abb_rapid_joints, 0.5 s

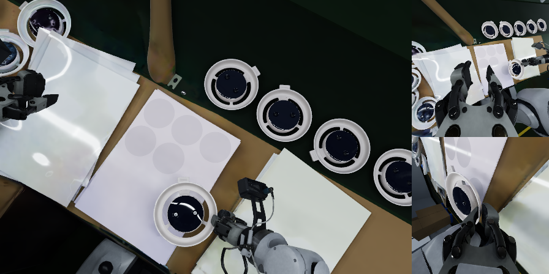R joints -90 -67 62 -110 -34 11 68, 245 -5 85, 3 68 -73, 26 -71 -66, 6. L joints 124 -66 -143 -130 12 -26 -69, 284 392 302, 69 -36 -63, -25 -93 26, 31. Camera 233 14 954, 19 11 -98, 50 -86 0
T_ROB_R: MoveAbsJ [-89.6,-67.3,61.9,-109.6,-34.5,11.4,67.9], vmax, fine, tool0;
T_ROB_R: g_MoveTo 5.8;
T_ROB_L: MoveAbsJ [123.9,-66.3,-142.5,-129.7,12.4,-26.1,-68.7], vmax, fine, tool0;
T_ROB_L: g_MoveTo 30.7;

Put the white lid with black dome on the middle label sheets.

T_ROB_R: MoveAbsJ [-82.2,-75.6,51.2,-101.4,-38.8,13.8,66.8], vmax, fine, tool0;
T_ROB_R: g_MoveTo 0.0;
T_ROB_L: MoveAbsJ [131.3,-74.6,-136.8,-130.8,15.9,-26.6,-65.1], vmax, fine, tool0;
T_ROB_L: g_MoveTo 30.5;
